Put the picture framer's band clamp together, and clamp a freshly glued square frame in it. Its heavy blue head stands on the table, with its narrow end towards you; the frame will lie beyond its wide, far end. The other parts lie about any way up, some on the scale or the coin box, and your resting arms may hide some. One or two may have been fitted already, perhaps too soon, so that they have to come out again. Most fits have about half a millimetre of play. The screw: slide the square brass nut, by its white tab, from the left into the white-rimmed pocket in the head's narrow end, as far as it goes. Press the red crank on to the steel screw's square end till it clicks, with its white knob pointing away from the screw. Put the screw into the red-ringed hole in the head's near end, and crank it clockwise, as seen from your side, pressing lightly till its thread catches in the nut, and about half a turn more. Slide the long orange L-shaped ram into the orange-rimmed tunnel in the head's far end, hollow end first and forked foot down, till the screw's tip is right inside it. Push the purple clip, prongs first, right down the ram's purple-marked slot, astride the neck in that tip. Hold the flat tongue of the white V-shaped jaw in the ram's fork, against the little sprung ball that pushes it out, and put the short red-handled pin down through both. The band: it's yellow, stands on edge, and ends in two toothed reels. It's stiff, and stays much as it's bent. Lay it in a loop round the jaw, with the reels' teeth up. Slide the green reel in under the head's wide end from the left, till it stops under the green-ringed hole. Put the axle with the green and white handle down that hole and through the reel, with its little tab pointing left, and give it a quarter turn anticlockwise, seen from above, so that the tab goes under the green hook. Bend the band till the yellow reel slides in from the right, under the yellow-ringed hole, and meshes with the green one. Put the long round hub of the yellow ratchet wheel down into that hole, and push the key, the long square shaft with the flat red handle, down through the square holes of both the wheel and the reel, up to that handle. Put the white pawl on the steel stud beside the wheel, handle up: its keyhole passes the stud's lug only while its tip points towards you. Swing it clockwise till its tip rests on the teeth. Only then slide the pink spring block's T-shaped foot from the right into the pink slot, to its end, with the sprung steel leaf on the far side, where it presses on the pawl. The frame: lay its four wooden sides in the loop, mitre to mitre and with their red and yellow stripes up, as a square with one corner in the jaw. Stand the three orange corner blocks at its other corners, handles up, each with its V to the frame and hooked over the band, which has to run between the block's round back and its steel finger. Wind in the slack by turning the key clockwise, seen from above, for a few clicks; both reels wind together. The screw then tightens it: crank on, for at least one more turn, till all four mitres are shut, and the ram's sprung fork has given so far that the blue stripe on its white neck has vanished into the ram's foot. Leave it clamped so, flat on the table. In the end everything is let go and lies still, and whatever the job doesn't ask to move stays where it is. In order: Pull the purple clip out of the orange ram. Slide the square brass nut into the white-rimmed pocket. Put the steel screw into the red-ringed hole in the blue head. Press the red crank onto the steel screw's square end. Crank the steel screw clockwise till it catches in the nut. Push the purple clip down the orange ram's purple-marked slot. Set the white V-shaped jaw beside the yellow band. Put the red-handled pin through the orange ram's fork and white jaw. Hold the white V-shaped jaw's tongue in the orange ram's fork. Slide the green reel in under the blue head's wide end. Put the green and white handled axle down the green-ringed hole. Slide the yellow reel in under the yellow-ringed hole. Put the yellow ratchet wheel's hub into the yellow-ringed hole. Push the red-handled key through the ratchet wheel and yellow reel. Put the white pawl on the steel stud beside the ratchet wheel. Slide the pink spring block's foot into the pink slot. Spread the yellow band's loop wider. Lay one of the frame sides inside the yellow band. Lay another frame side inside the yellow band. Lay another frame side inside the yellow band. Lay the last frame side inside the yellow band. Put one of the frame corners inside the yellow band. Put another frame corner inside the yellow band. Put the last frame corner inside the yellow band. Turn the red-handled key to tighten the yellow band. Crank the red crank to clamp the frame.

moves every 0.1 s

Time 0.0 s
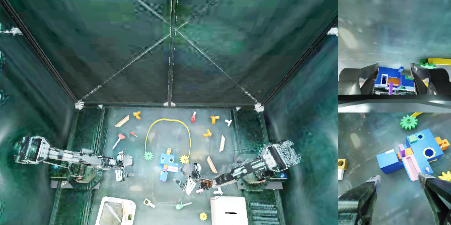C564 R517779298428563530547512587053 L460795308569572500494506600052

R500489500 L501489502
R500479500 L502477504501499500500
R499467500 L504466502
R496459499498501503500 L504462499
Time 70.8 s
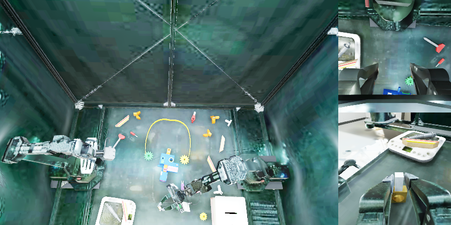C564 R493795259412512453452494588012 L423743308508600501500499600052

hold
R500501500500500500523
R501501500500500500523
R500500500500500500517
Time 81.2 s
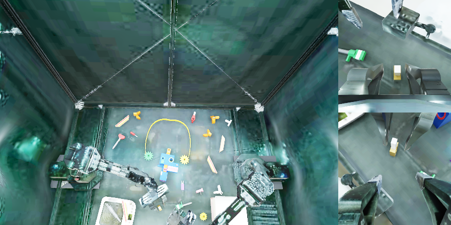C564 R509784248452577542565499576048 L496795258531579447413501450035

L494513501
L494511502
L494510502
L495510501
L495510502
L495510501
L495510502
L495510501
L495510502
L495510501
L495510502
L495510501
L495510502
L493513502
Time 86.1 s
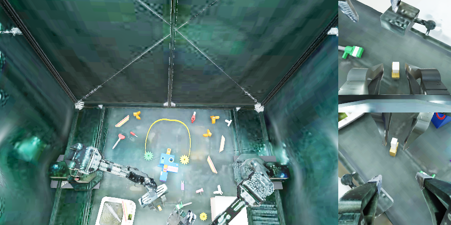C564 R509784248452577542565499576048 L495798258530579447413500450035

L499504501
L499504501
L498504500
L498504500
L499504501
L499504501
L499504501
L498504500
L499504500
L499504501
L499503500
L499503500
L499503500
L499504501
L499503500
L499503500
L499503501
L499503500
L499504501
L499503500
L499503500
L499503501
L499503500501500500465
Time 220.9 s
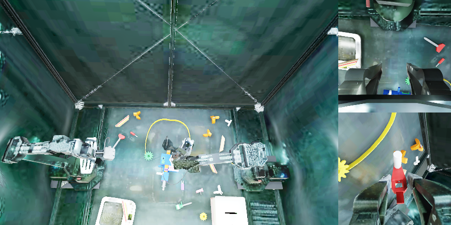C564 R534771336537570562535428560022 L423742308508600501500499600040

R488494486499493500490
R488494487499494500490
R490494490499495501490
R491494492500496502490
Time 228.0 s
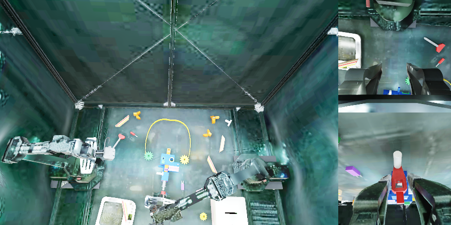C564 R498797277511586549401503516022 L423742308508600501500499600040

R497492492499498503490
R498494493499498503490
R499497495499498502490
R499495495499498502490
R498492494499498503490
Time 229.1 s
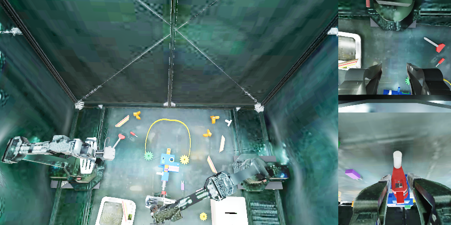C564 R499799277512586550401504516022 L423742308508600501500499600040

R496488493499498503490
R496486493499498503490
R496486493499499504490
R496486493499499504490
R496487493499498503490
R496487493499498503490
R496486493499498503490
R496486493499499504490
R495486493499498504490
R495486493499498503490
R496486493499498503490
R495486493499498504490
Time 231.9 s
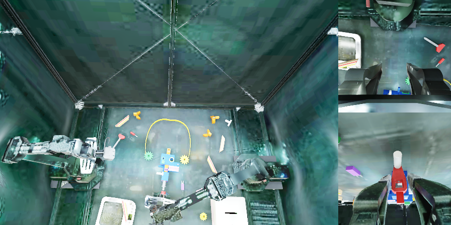C564 R498796277511586550401503517022 L423742308508600501500499600040

R496489491499497503490
R497492493499498503490
R498494494499498503490
R499496495499498503490
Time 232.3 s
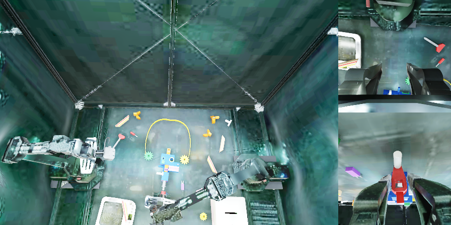C564 R498798277511586550401504516022 L423742308508600501500499600040

R498494494499498503490
R497490494499498503490
R497487493499498503490
R497487493499498503490
R497487493499499503490
R497488493499499503490
R497487493499498503490
R496487494499498503490
R496487493499498504490
R497487493499499503490
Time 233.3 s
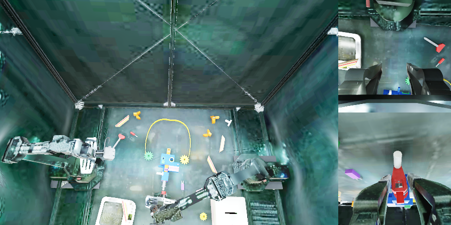C564 R499799277511586550401504515022 L423742308508600501500499600040

R496487493499498503490
R496487493499498504490
R496487493499499504490
R496487493499499503490
R496486493499499504490
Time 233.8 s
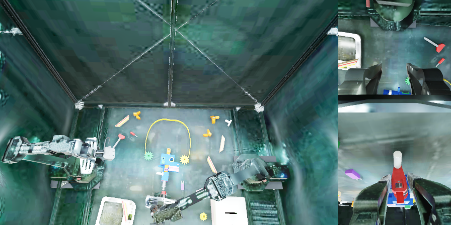C564 R499799278512586550401504515022 L423742308508600501500499600040

R496486493499498504490
R495486493499498504490
R496486493499499503490
R496486493499499504490
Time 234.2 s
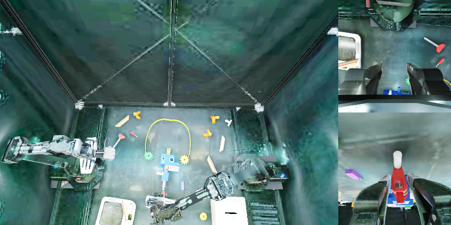C564 R499799278512586550401504515022 L423742308508600501500499600040

R495486493499498504490
R495487493499498504490
R495490494499499504490
R495493495499499503490
R495495496499499503490
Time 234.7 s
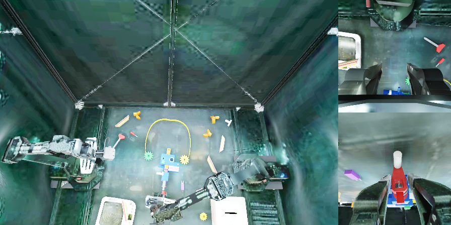C564 R498799278511586550401504515022 L423742308508600501500499600040

R495497496499499503490
R495499496499499503490
R496501496499499503490
R497499496
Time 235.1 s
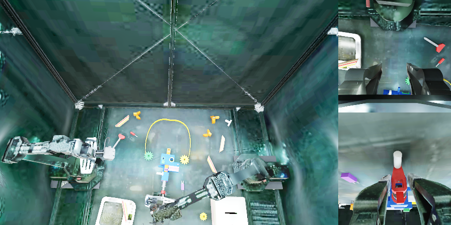C564 R498801278511586549401503516022 L423742308508600501500499600040

R497496495
R498495495
R498495494
R498495494
R497495494
R497495494
R497495494
R497495494
R497495494
R497495495
R498495496
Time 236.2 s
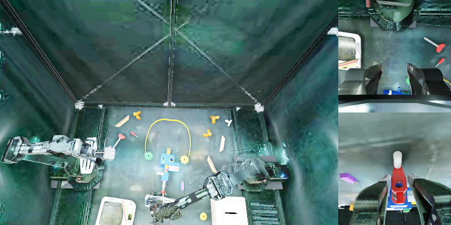C564 R497801279510586549401502515022 L423742308508600501500499600040

R498495496
R499495496
R500495496
R500495496
R500495496
R500495496
R500495496
R500496496
R500496496
R500494494
R500491492
R499492491
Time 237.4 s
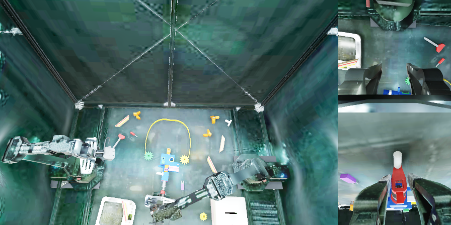C564 R497801278510587549401502516022 L423742308508600501500499600040

R499493493
R499497498
R499499502
R499499502
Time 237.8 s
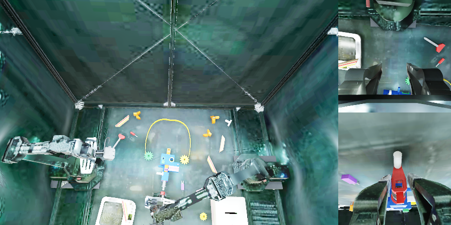C564 R497801277509587549401502515022 L423742308508600501500499600040

R499497502
R499496502
R499496502
R499496502
R499496502
R499496502
R499496501
R499496501
R499497500
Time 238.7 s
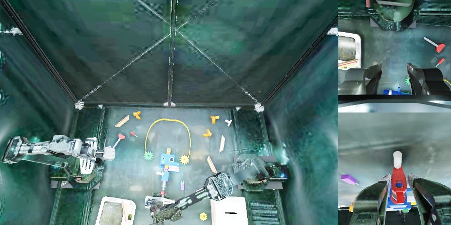C564 R497801277509587549401502515022 L423742308508600501500499600040

R500498501
hold
R500498501
R499498500
R500498500
R499498500
R499498500
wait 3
R500497502
R500496503501500499490
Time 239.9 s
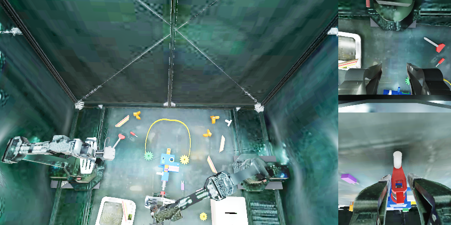C564 R497800277509587549401501515022 L423742308508600501500499600040

R500497502
R500498502
hold
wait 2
R499501502
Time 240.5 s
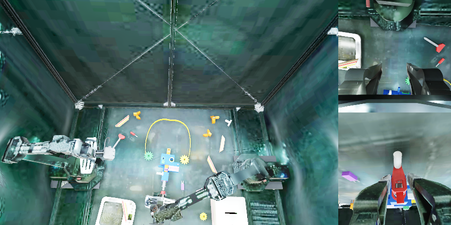C564 R498800278509586549401502515022 L423742308508600501500499600040

R499503504
R499503503
R500502501
R501502501
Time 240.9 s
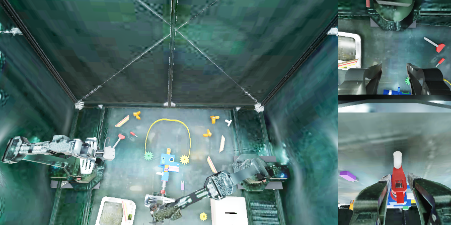C564 R497800279509587549401502515022 L423742308508600501500499600040

R501502500
R501502500
R501502500
R501502500
R501502500
R501502500
R501502500
R501502500
R502502500
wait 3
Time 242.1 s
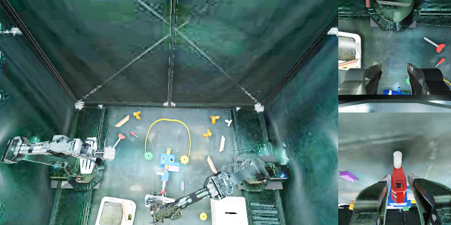C564 R497800279509586550401502515022 L423742308508600501500499600040

hold
R500500500501500500490
R500499500502500500490
R501499500
R502500500
R502501500
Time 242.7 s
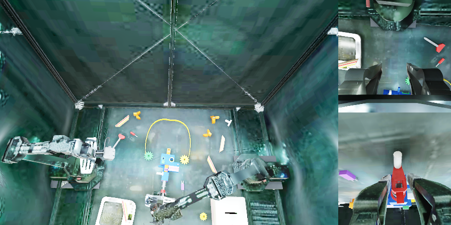C564 R498800279510586551401502515022 L423742308508600501500499600040

R500501500
hold
R499499500
hold
R499498500
R499498500
R499497500
R500498500
R501498500
R500499501
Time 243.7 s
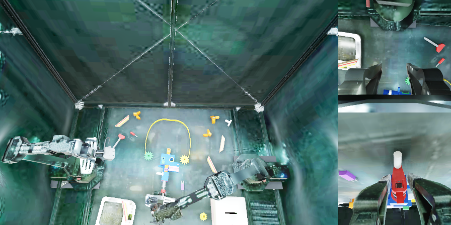C564 R498800280510586551401502514022 L423742308508600501500499600040

R500500501
R499500501
R499499501
R499499502
R500499503
R500499503
R500499503
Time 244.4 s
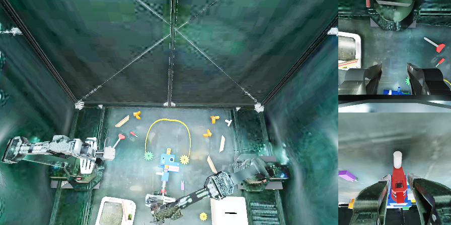C564 R498800280509586551401502514022 L423742308508600501500499600040

R500499503
R500499503
R500499503
R500499503
R500499503
R499498502
R499498502
R500499503
R499499503
R499499502
R499499502
R499499505
R500499508
R500499508
R501499511
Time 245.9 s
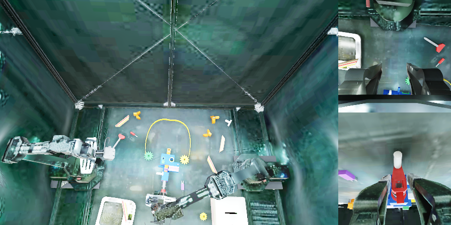C564 R498800280508586551401502513022 L423742308508600501500499600040

R501499514
R500499515
R499500511
R500500507
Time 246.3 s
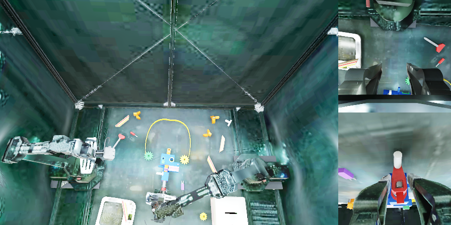C564 R498800282508586551401502514022 L423742308508600501500499600040

R500499507
R500500507
R499500507
R499500507
R499500507
R499500507
R499500507
R499500506
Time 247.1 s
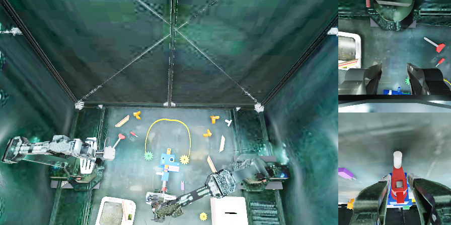C564 R498800282508586551401502514022 L423742308508600501500499600040

R499500506
R500500502
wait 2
R500500501500501500515
R500500501500501500515
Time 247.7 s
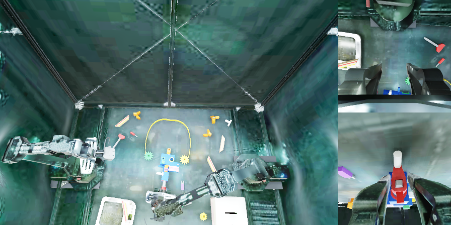C564 R498800284509586551401502515028 L423742308508600501500499600040

R500500501500501500513
R500500497
R500501492
R501501492
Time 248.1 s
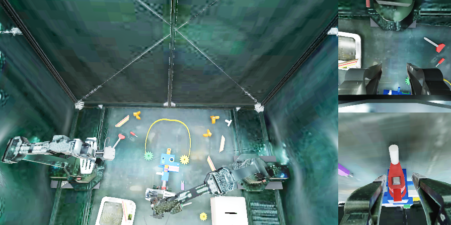C564 R498800286510585551401502517035 L423742308508600501500499600040

R501501492
R501501492
R501501492
R501501492
R501501492
R501501492
R500501492
R500500496
hold
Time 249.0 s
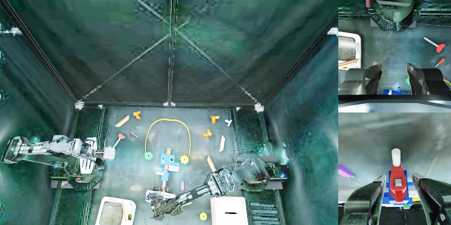C564 R498800284510585551401502515035 L423742308508600501500499600040

hold
hold
R499491496
R498481492
R498474489501503502500
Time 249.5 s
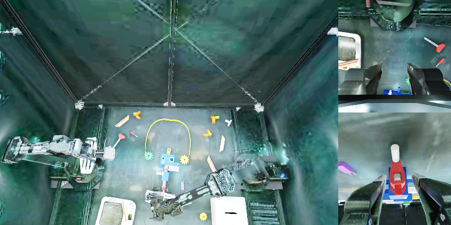C564 R498797283510585551401502517035 L423742308508600501500499600040

R499472487501505504500
R499478489502511508500
R499482493502516511500
R499486495502518512500
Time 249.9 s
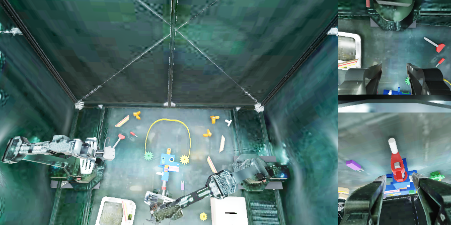C564 R498790280510585552405492531035 L423742308508600501500499600040

R499488497502518512500
R499490497503517512500
R499491497503517512500
R499491496503517512500
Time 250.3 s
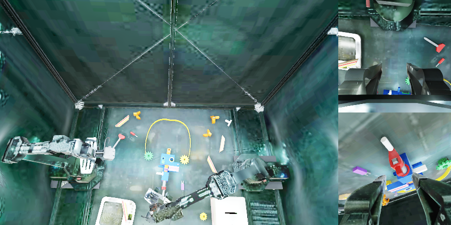C564 R498788280510585552415480548035 L423742308508600501500499600040

R499492497502518512500
R499494497502518512500
R500495498503518512500
R500496497503517512500
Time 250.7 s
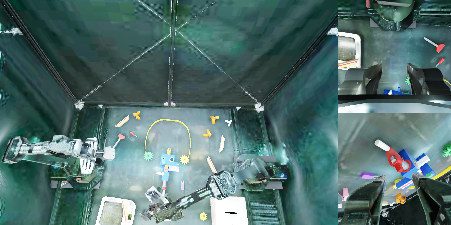C564 R498786279510585552434466567035 L423742308508600501500499600040

R499495497503517512500
R499495497503517512500
R499496498503518512500
R499497498503518512500
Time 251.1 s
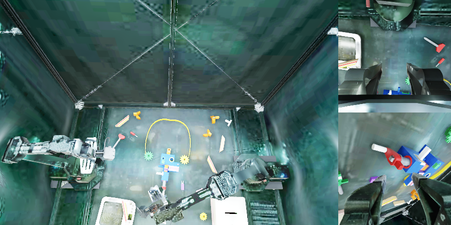C564 R498785278510584553456456578035 L423742308508600501500499600040

R499498498503518512500
R499499498503517512500
R499499498503517512500
R499500498503517512500
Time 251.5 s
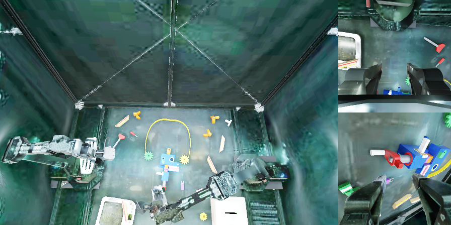C564 R498784278509584553482449584035 L423742308508600501500499600040

R499500498503518512500
R498500499503518512500
R498500498503518512500
R498501499503511508500
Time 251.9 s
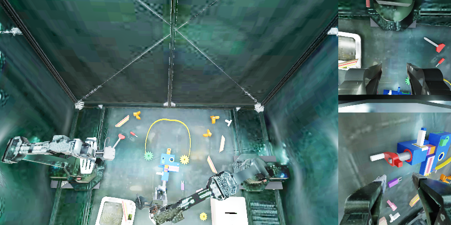C564 R498783277509584553506446584035 L423742308508600501500499600040

R499503499502504504500
R499503500
R500504500
R501503500
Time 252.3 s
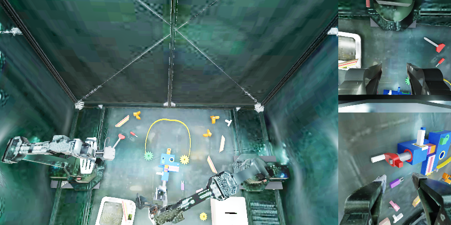C564 R498784277508584553510446583035 L423742308508600501500499600040

R500503501
R500502501
hold
R500502501
R500502501
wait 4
R500502500501507504500
R500503499502513508500
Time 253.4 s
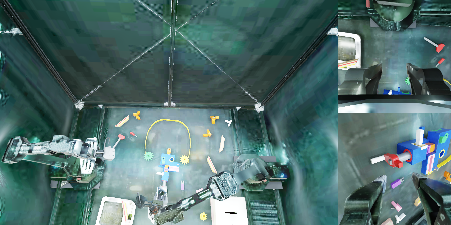C564 R498784277508584554517445582035 L423742308508600501500499600040

R500503499502516510500
R499503498502517511500
R499504498502517511500
R499504498503517511500
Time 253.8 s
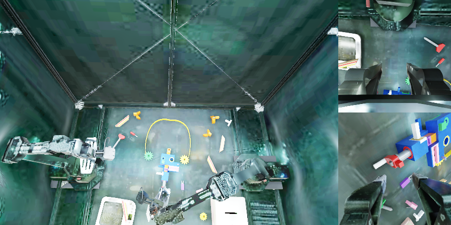C564 R498784277509583554542447574035 L423742308508600501500499600040

R499504498503517511500
R499504498503517512500
R499504498502517512500
R499505498502516511500
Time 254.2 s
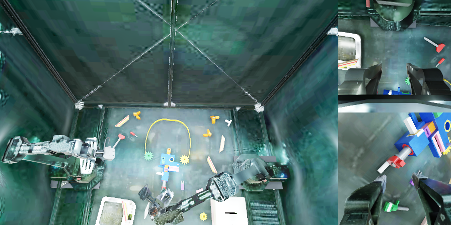C564 R498785276508583555565454560035 L423742308508600501500499600040

R499506499502516511500
R500507499503517511500
R500508499503517511500
R500509499503517511500
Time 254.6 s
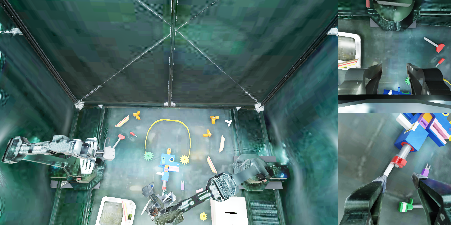C564 R498786276508583555583464542035 L423742308508600501500499600040

R500510499503516511500
R500511499503516510500
R501512499502516510500
R501512500503516511500
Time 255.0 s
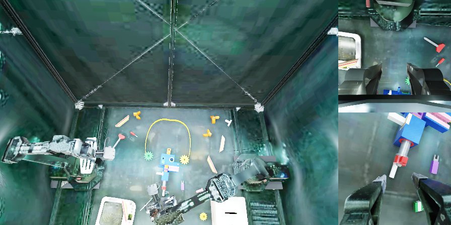C564 R497789275508583556595476522035 L423742308508600501500499600040

R501512499503516511500
R501513500503516511500
R502514500502515509500
R502514500502512507500
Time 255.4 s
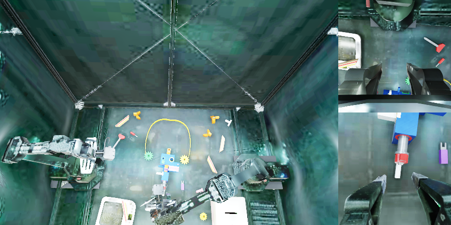C564 R497793275507582556600491501035 L423742308508600501500499600040

R502513501502510506500
R502511500501506503500
R502510500501506503500
R503511500501507504500
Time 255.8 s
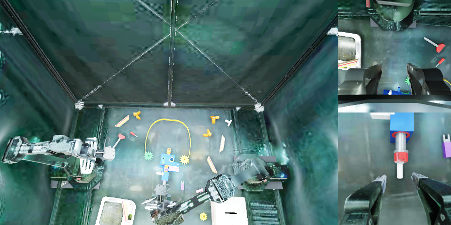C564 R497795275507582556600497492035 L423742308508600501500499600040

R503511500501507503500
R503508499501504501500
R503506499
R502503499
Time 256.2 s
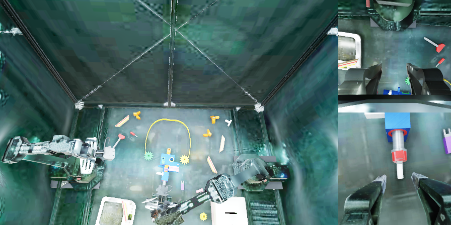C564 R498797275507582556599501485035 L423742308508600501500499600040

R502503500
R502503500
R502503500
R502503500
R502503500
R502503500
R501502500
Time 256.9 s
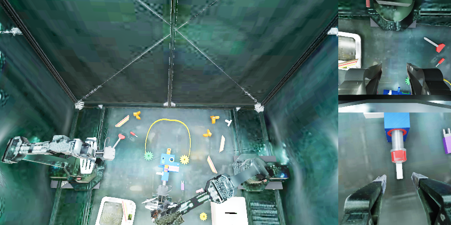C564 R498797275508582557599500485035 L423742308508600501500499600040

hold
hold
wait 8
R501506502
R502511504
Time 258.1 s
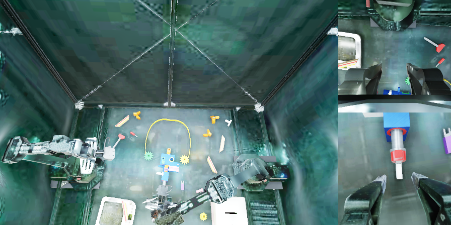C564 R498798275508582557599500486035 L423742308508600501500499600040

R503515506
R502514507
R502511508
R501509508
